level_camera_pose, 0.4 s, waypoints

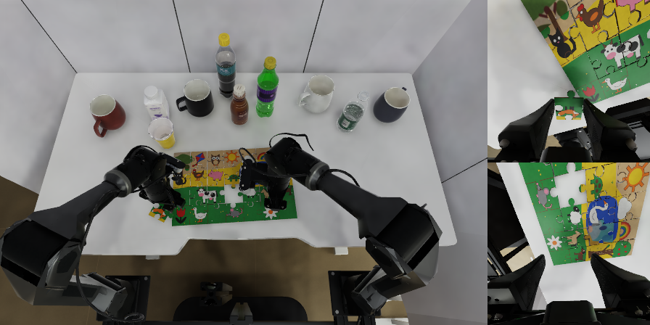R 86 770 247, 1 100 -3, 10 3 99, 80. L -217 804 224, -6 99 -13, 90 0 -43, 49. Camera 850, 0 92 40, 100 0 0
R521693312501600497510503599080 L446701306494599487590500457049

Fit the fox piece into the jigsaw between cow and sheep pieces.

R530692311501600497518503598079 L456702307486599491557500418043
